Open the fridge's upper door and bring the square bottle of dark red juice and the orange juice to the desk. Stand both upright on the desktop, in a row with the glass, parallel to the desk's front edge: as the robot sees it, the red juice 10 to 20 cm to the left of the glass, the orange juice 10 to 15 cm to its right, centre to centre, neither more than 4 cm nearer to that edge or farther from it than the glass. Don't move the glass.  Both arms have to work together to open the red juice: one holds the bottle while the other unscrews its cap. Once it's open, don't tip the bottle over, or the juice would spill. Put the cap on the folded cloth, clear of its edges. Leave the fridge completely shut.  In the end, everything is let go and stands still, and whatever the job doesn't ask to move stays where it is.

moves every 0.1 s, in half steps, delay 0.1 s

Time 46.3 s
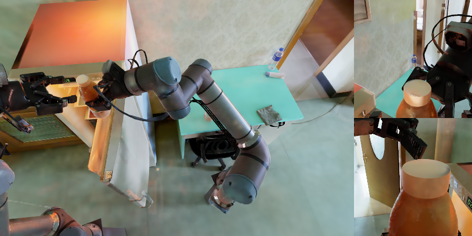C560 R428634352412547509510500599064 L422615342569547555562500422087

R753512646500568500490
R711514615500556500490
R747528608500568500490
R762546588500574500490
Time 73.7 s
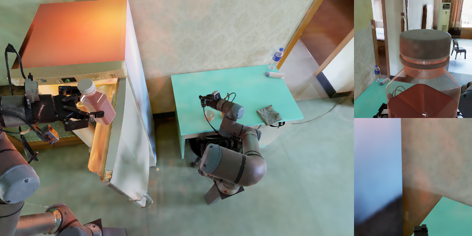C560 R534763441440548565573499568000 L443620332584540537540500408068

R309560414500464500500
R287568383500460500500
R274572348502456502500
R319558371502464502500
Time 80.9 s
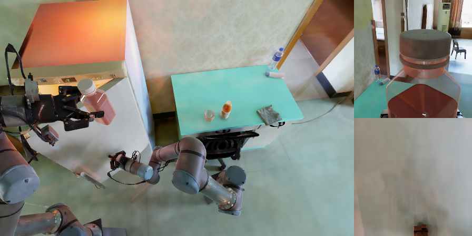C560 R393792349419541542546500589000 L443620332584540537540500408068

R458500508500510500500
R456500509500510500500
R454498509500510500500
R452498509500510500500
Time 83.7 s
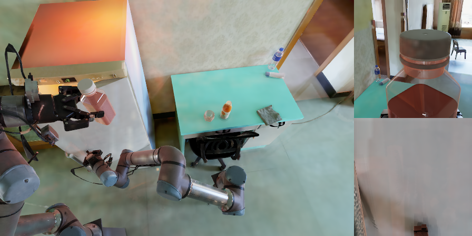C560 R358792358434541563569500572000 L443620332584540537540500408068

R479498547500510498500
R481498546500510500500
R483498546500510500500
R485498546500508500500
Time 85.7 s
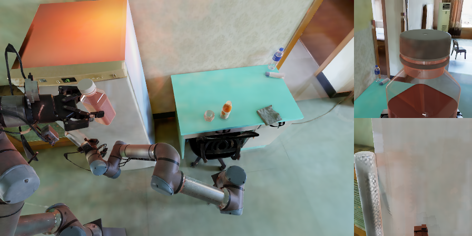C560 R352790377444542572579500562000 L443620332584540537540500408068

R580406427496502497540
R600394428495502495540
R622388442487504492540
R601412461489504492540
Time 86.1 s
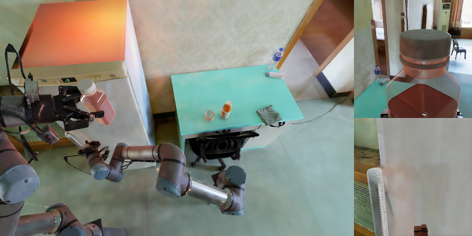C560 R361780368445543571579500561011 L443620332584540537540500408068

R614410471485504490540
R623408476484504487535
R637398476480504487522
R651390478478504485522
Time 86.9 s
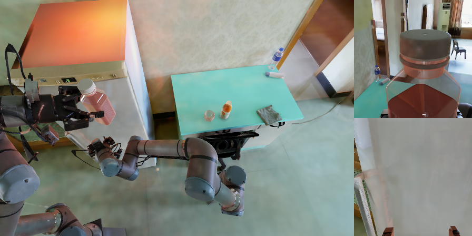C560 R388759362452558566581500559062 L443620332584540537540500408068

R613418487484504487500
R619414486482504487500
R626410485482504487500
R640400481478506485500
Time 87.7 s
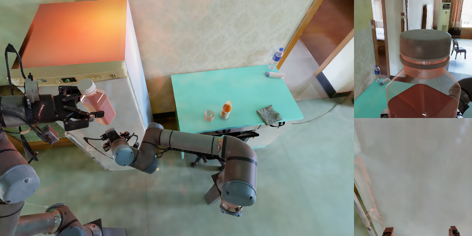C560 R420735357462574556583500556062 L443620332584540537540500408068

R603428487485504490500
R574444491489502492500
R545466497495502495500
R524480500
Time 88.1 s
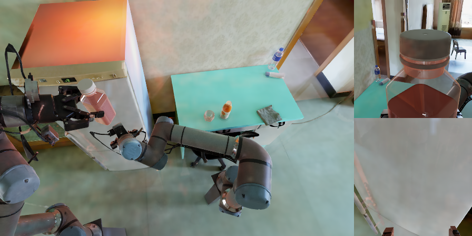C560 R431728355465578552583500555062 L443620332584540537540500408068

R514488502
R508492503
R506494503
R502496502
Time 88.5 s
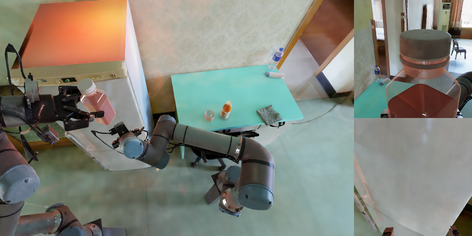C560 R433727355466579551583500555062 L443620332584540537540500408068

hold
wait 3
R503504509
R513508534498504498500
R531514574495508491500
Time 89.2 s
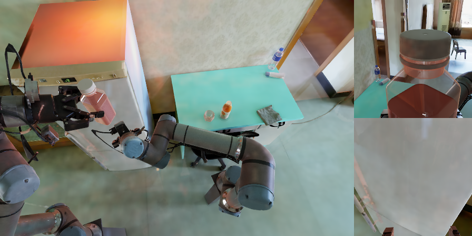C560 R433726356466579552584500555062 L443620332584540537540500408068

R559522620494514487500
R590528667491518480500
R624534709487524478500
R606530670489520482500
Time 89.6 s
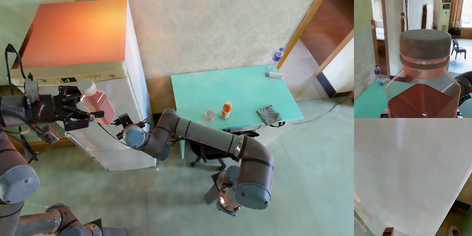C560 R441729372474582552587496549062 L443620332584540537540500408068

R635534688485522479500
R667538703481526479500
R641530663482522483500
R681536679478526483500
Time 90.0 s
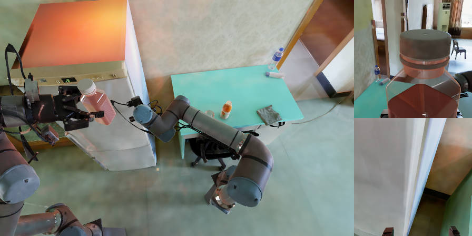C560 R455732393485586549590492542062 L443620332584540537540500408068

R717538685474530482500
R682532647478524487500
R720534653474528488500
R751536645471532490500
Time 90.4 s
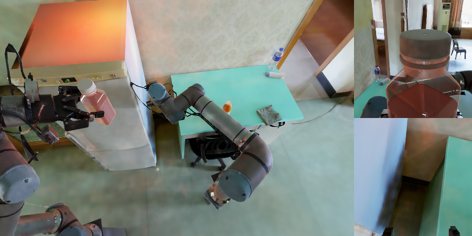C560 R477736414496591542594489532062 L443620332584540537540500408068

R705530612477526492500
R737532607472528496500
R759532594470530499500
R708524568476524500500
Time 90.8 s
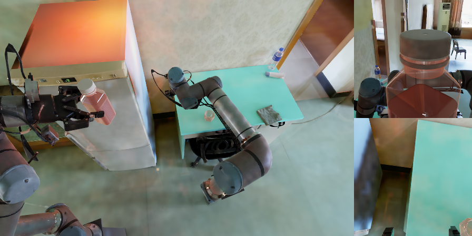C560 R508740432505595530597488521062 L443620332584540537540500408068

R730524557475528504500
R736524542475530506500
R750524530474532510500
R750524516474532512500
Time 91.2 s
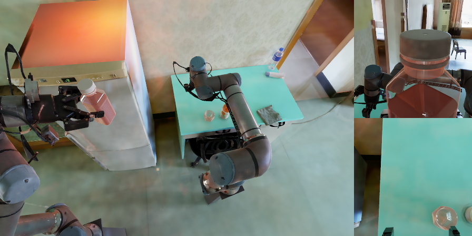C560 R537743439506598519599492510062 L443620332584540537540500408068

R732520501478530515500
R701518492480526513500
R662514486486522512500
R616510485489516508500
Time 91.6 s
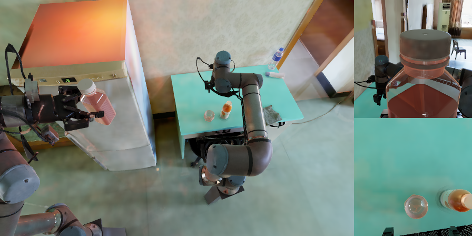C560 R561745440503599511600497499062 L443620332584540537540500408068

R573506489493510507500
R540504492495506503500
R519502495
R509502495
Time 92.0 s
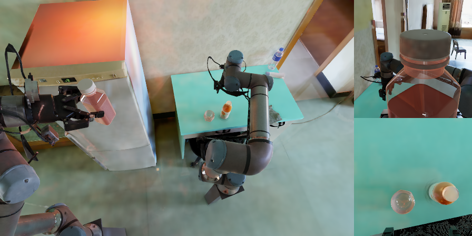C560 R572746439501600507600499494062 L443620332584540537540500408068

R503500496
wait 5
L509504509
L528516541498496502490
L562534586498492502490
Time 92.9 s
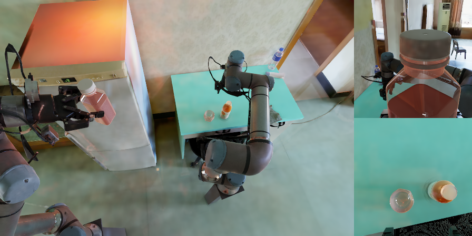C560 R573746438501600507600500494062 L444621332584540537540500408068

L602562643497488504490
L642594698497482504490
L620582668500484502490
L649614703500480502490
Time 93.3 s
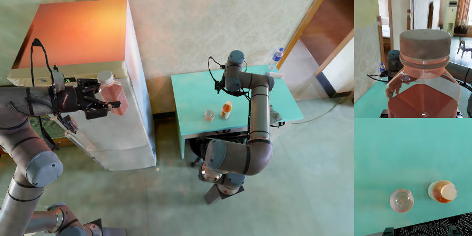C560 R573746438501600507600500494062 L454627347582542540544500410068

L613590651500484502490
L647634692498480502490
L613608649498484502490
L651660693498480502490
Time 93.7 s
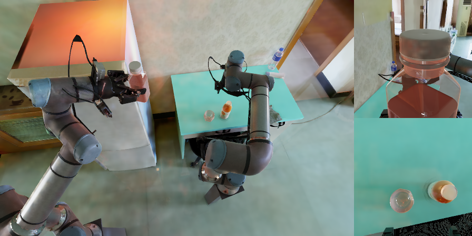C560 R573746438501600507600500494062 L472641371577543547552500414068

L617628649500484502490
L651688689500478502490
L617650645500482502490
L649716680500476502490
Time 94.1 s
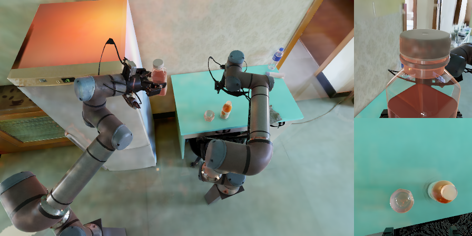C560 R573746438501600507600500494062 L486657389574544552557500418068

L615672637500482500490
L640742667500476500490
L606690625500480500490
L627762647500474500490
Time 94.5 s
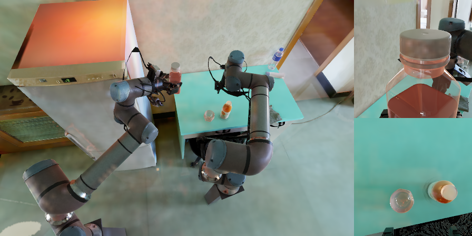C560 R573746438501600507600500494062 L504684411568544559565500424068

L597706610500480500490
L611776624500474500490
L583714590500482500490
L592782599502476498490
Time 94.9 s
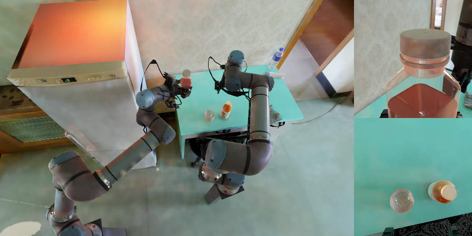C560 R573746438501600507600500494062 L515709424563544564572500430068

L566718571502482498490
L569780575502476498490
L549716552502482498490
L549772552502478498490
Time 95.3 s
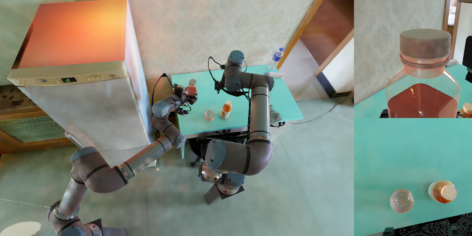C560 R573746438501600507600500494062 L525743435556543571578500438068

L533708535502484498490
L529754533502480498490
L518780525502478498490
L512728516502482498490
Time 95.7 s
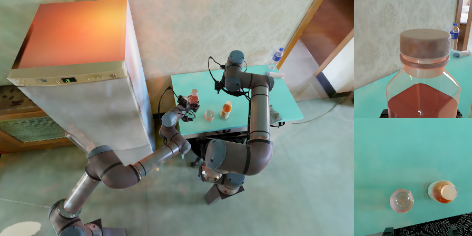C560 R573746438501600507600500494062 L529767439551543575582501443068

L505736509502480498490
L496720501502482498490
L490702497502484498490
L491662495502488498490
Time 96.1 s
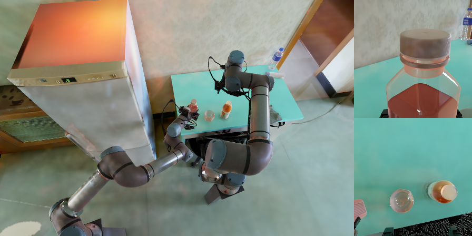C560 R573746438501600507600500494062 L530796441545542579587501450068

L493610495500492498490
L495566495
L498534498
L498516498
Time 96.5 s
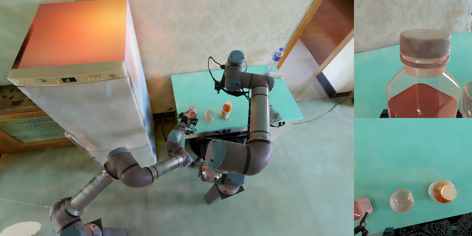C560 R573746438501600507600500494062 L529812440542541581589500454068

L500508498
L500504498
L500504498
hold
hold
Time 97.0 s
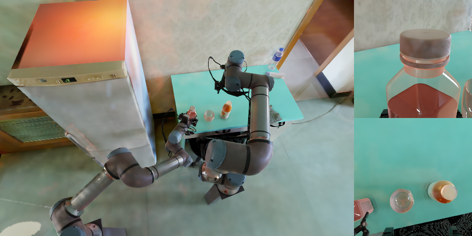C560 R573746438501600507600500494062 L529813440542541581589500454068

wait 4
L500500502
L500502502
L500504502
L500506502
L500506502
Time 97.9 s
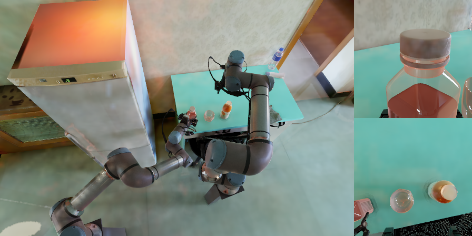C560 R573746438501600507600500494062 L529814440542541581589500454068

L500506500
L500506500
L500506500
L502506502
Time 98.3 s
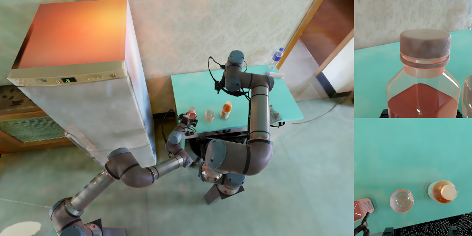C560 R573746438501600507600500494062 L529815440542541581589500454068

L502506502
L502506502
L500506502
L500506500
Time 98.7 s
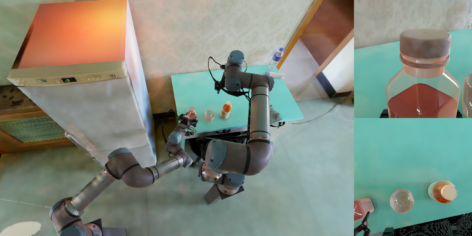C560 R573746438501600507600500494062 L529816440542541581589500454068

L500506500
L500508500
L500508500
L500510500
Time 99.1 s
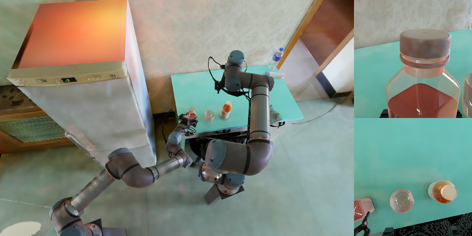C560 R573746438501600507600500494062 L529816440542541581589500454068

L500500500
hold
L500498500
hold
L500500500
L500502500
hold
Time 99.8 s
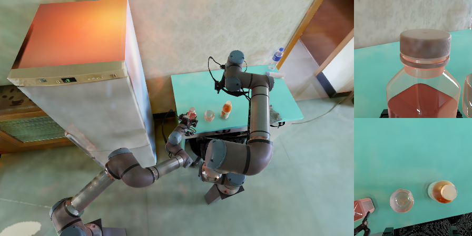C560 R573746438501600507600500494062 L529816440542541581589500454068

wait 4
R474520508500494502500
R408566518496480501500
R320628523492460501500
R331620519492462501500
R275658502490452498500
R327622494492464499500
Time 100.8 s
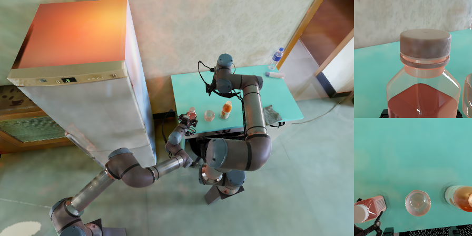C560 R555758441499600504600500508062 L529816440542541581589500454068

R303638476492458499500
R327622468492464499500
R367594470494472499500
R413562477496482499500
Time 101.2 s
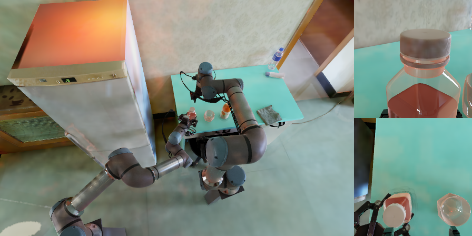C560 R533774439500600501597500524062 L529816440542541581589500454068

R452536485498490500500
R477518492
R488510496
R496504499
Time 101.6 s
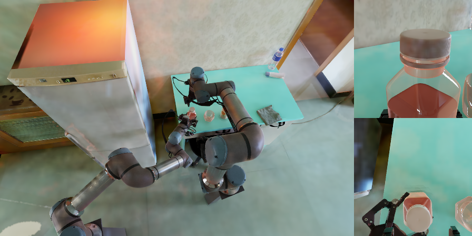C560 R527778437500600500596500528062 L529816440542541581589500454068

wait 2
R504498501
R504498501
R504498501
R504498501
hold
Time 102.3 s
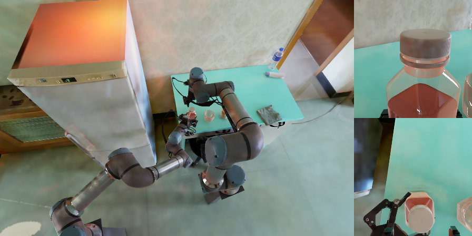C560 R526779437500600500596500528062 L529816440542541581589500454068

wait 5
R500536502
R499600504
R502632502
R502618502
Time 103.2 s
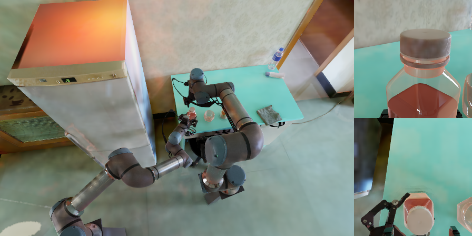C560 R527782437500600500596500528062 L529816440542541581589500454068

R502586500
R502550500
R502526500
R500514500
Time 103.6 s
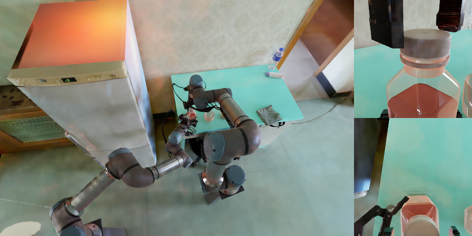C560 R527794437500600500596500528062 L529816440542541581589500454068

R500508500
R500504500
hold
hold
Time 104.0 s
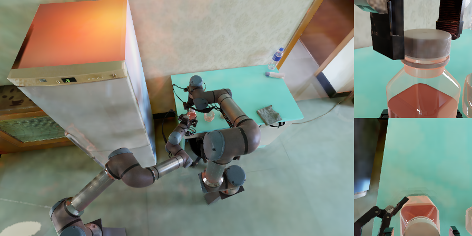C560 R527795437500600500596500528062 L529816440542541581589500454068

R500498500500500500460
R500498500500500500460
R500498500500500500460
hold
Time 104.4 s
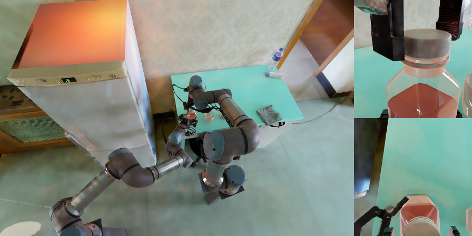C560 R527795437500600500596500528057 L529816440542541581589500454068

R500498500500500500460
R500498500500500500460
R500498500500500500460
R500498500500500500460
